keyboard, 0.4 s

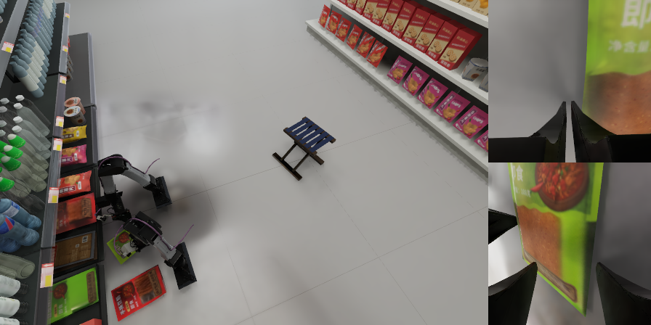R -706 1431 606, 28 62 -73, -47 75 46, 61. L -572 1451 479, -24 96 -13, -71 -8 70, 5. Camera 1386, 0 80 60, 100 0 0

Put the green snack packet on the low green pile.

R> d9 r1 s9 L> x1
